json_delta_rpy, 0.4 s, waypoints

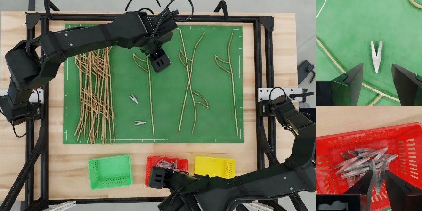R -237 -54 89, -16 29 -94, 27 93 24, 13. L 229 -7 47, 12 -24 -96, -87 -50 1, 31. Camera 0 0 703, 2 -3 -100, -1 -100 3

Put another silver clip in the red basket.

{"right": {"position": {"x": -0.5, "y": -0.2, "z": -19.3}, "rotation": {"roll": 0.0, "pitch": 0.0, "yaw": 0.5}, "grip": 0.00}, "left": {"position": {"x": 5.8, "y": -13.4, "z": -14.6}, "rotation": {"roll": 0.5, "pitch": 0.0, "yaw": 1.1}, "grip": 0.40}}
